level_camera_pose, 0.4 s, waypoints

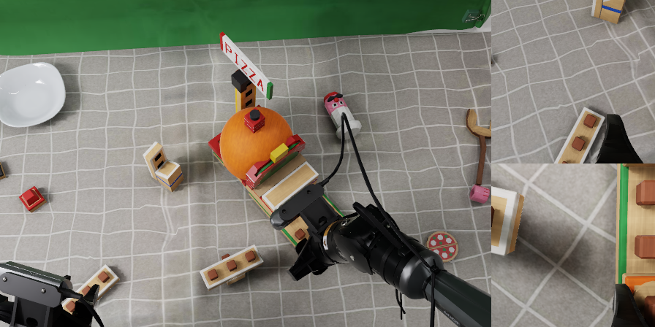R 109 890 225, -17 97 20, 77 0 64, 31. L -218 756 133, 19 71 68, 96 1 -28, 33. Camera 929, 0 92 38, 100 0 0
R527722306483597520577500564031 L445689283519571568596501472033

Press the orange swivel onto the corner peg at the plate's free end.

R528726305486597517577500564018 L445689283520571567596500472033
